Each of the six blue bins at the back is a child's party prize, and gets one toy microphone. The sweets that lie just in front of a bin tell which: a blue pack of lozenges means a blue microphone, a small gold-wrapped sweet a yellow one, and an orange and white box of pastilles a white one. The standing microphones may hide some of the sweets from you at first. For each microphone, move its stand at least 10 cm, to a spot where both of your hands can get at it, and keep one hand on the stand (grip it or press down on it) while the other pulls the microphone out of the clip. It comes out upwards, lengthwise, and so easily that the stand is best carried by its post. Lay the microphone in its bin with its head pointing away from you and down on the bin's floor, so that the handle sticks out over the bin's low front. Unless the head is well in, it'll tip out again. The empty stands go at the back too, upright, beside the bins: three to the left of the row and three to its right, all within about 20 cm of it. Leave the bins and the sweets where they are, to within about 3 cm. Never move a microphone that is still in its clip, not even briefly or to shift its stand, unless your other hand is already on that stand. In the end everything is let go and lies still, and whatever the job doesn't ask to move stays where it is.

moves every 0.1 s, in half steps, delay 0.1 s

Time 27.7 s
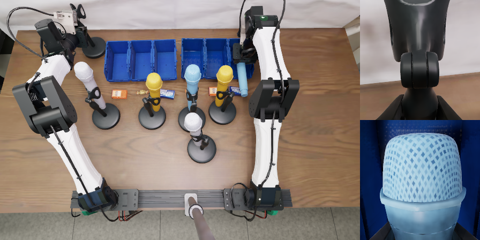C573 R561683376500599514600501497038 L396663406511539592599500488025

R495514493
R495514493
R495512493
R497512492
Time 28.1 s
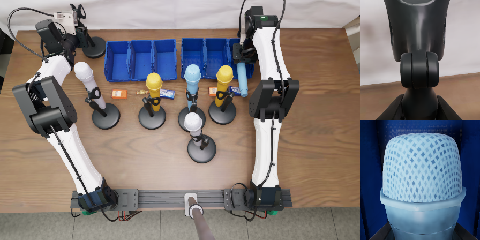C573 R561683376500599514600501497038 L397663406511538592599500488025

R497512492
R497512492
R497512492
R499512493
R499512493
R499512493
R500500496497500501514 L500500500500500500540
R502486501500500500511 L500500500500500500540
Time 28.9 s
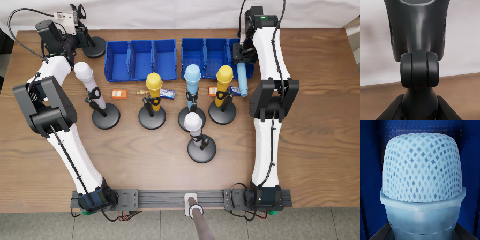C573 R561683376500599514600500497039 L397663406512537592599500487034

R496460500509500500510 L496480480500500500540
R490444497515498501500 L492460463499498502514
R491424487515498501500 L488442443499498502507
R494390495522498500500 L481400438506498505500
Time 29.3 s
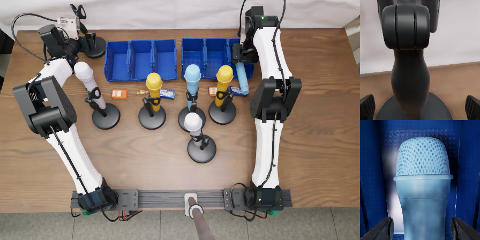C573 R561682376500599516600501497049 L398668402514541590599497486075

R481378498527496500517 L480382437512500508500
R469386490526494502517 L485396435512504508500
R468418484517494502508 L491426451507504508500
R454426480514492503500 L492446452505504509500
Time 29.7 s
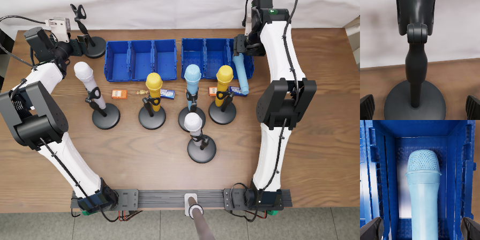C573 R560664376500595530600501498065 L396658391515540591599496486075

R445426476516492503500 L495452446505504509500
R443426475516492503500 L495450446505504509500
R438414472518490504500 L490442446508506511500
R436410471520490505500 L493440446508506511500
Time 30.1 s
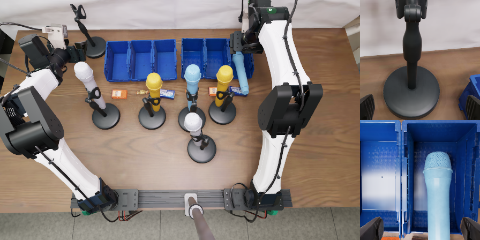C573 R553656374498593537600501502065 L396658383517542589598494484075

R436414467520490505500 L494446444508506511500
R432418462522488506500 L495448442508506511500
R431420460522488506500 L497452443508506511500
R430422457522488506500 L495454442508506511500
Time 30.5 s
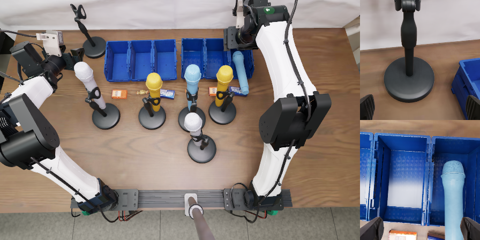C573 R544644371494588547600503508065 L395656374520542589598494481075

R450444467515492505500 L497456461508504511500
R451446463513492504500 L497456461508504511500
R446448460515492505500 L498460454508506511500
R435438455519490507500 L497462443508506511500
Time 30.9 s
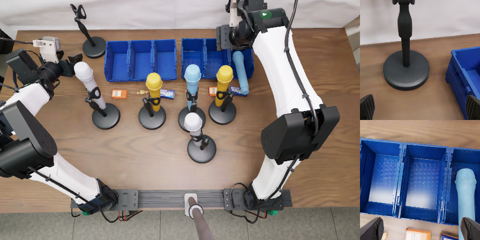C573 R537637368490584553599504512065 L395656368522542588598494479075

R448444461515490505500 L496460458508504511500
R451444458517492506500 L499462457508504511500
R449448455517492506500 L500464453508506511500
R437446447519490507500 L499468442508506511500
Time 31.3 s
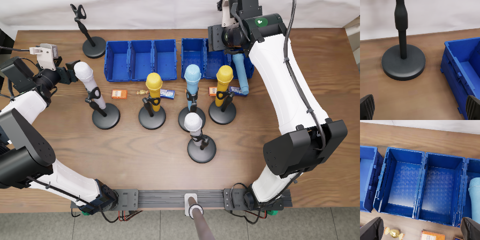C573 R527629363484578561598506518065 L395655360524541588597494477075

R452454457515492505500 L498466459508504511500
R457456457516494503500 L500468458508504511500
R454460453518494504500 L504472451506506510500
R442458445520490505500 L502474441506506510500
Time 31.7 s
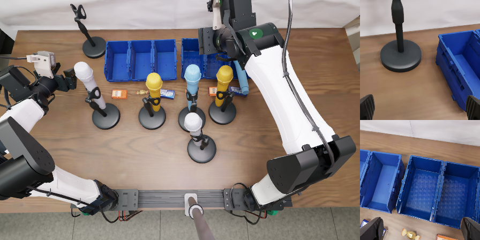C573 R518622358478571567597508524065 L395655352525540588597494475075

R437454438522488506500 L503472439506506510500
R439456437523490507500 L506474438508506511500
R443466439522492506500 L507478439508506511500
R444476437522492506500 L507480439507506508500
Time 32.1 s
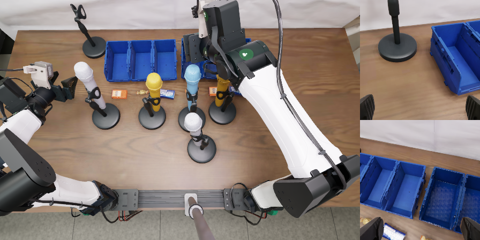C573 R506614350468560574594508533065 L396654343526539588596494474075

R444482437522492506500 L510482438507506508500
R450486438520492505500 L510482443507506508500
R451488436519492507500 L513484442509506509500
R450490433521492508500 L514484440509506509500
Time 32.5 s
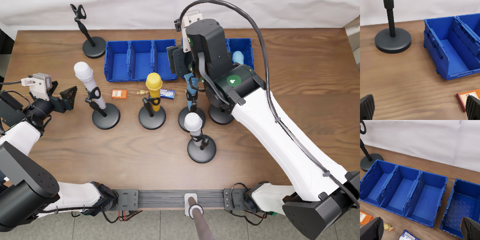C573 R496611342461550577591508540065 L396654335528538588596494472075

R453494437519492507500 L514486444509506509500
R454500435516492508500 L515486445508506511500
R455504436518492509500 L518490444509506509500
R461506439516492508500 L518490449509504509500
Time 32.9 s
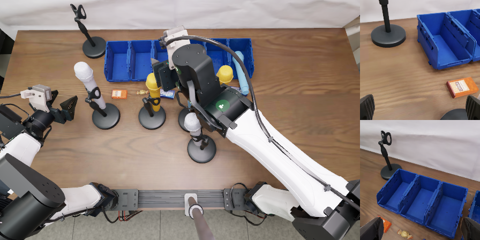C573 R484609332451536579587509549065 L399655324529536589595494471075

R462512437516492508500 L522490451509504509500
R461514434519492511500 L527492449507506508500
R467516440516492508500 L525494457507506508500
R470526439514492507500 L526494459511506510500
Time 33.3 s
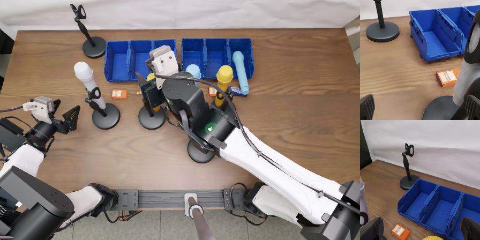C573 R476610324444525579583510555065 L402656317530534589595494470075

R469528436517490511500 L533498456509504509500
R476526444513492506500 L529496463509504509500
R479540443513490506500 L531496468509504509500
R479542443517488511500 L534502467508504506500
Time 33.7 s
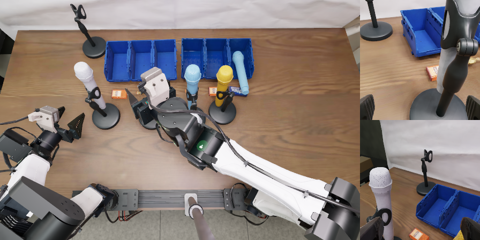C573 R468612315436511576577514562065 L407657311531531590595495468075

R485548453510490503500 L526502475506502505500
R486568455507488499500 L527502482507504508500
R482574454509486504500 L529504485507504508500
R482590447509480504500 L536510495505504507500
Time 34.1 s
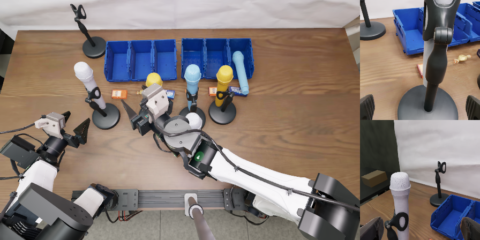C573 R466615309432498573572516567065 L411658308532530590594496467075

R482602445508478502500 L538512509505504504500
R491590451506478501500 L535516528
R492578456504480497500 L528520538494498495500
R494562462504482495500 L517528539489492490500
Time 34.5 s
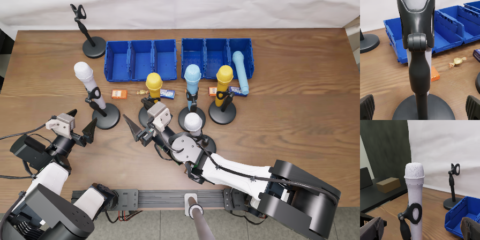C573 R465626302427487567564518574065 L417659311536524590592505462075

R493548463502486496500 L507528532486490491500
R495544469501488494500 L503526526486488493500
R496538471500488496500 L499518524490490497500
R499532475502490496500 L498514523494490499500
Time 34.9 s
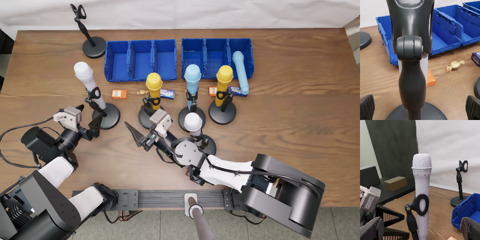C573 R464630300424485564561518577065 L420661315537526589592500462075

R501532476500490496500 L497514521494490499500
R500532478500492496500 L498512519496492500500
R500530478500492496500 L498510519495492502500
R500532478500492496500 L498512519495492502500
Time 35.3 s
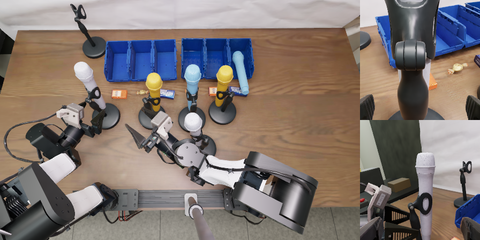C573 R464631299423483562559518579065 L421663318536526589593499463075

R502530479498492495500 L494506517496492503500
R501526480498492495500 L492504512496492503500
R501522480498494495500 L491500509498492504500
R500520482498494495500 L491498509500494504500
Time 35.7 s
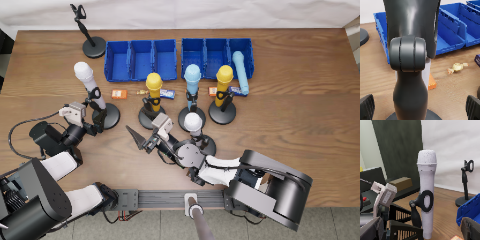C573 R464633298422482561558518579065 L421664319536527589593497463075

R502520483498496495500 L491500509500494504500
R502520483498496495500 L492502507498494504500
R502520483498496495500 L493502505498494504500
R502520483498496495500 L493500505497494505500
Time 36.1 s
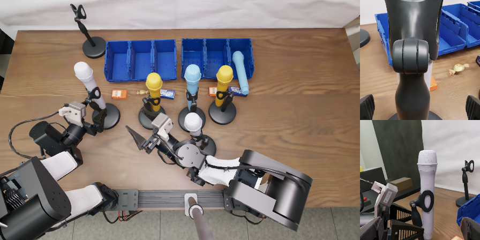C573 R464633298422482560558518580065 L421664320536527590593498464075

R502520483498496495500 L493500505497494505500
R501514489498496495500 L493500505497494505500
R501508494 L492496507499496506500
R500504496 L492496507499496506500
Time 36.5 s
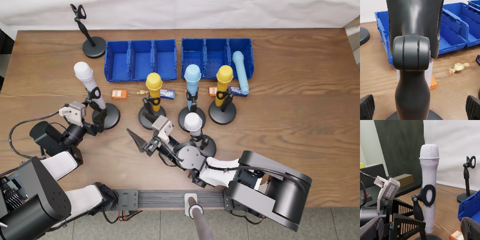C573 R464635297421484560557518580065 L421664320535528589593496464075

R500504496 L492494507501496507500
R499504497 L492492507501496507500
R499502497 L492492507501496507500
R499502497 L492492507501496507500
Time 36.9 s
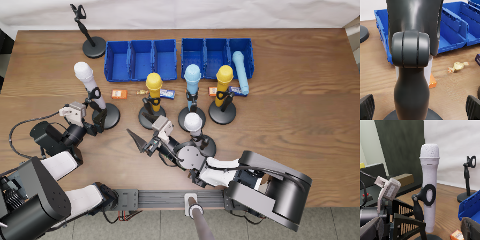C573 R464635297421484559557518580065 L421665319536528589593496464075

L491492509503496508500
L491492509503496508500
L492490507503496508500
L492490507504496506500
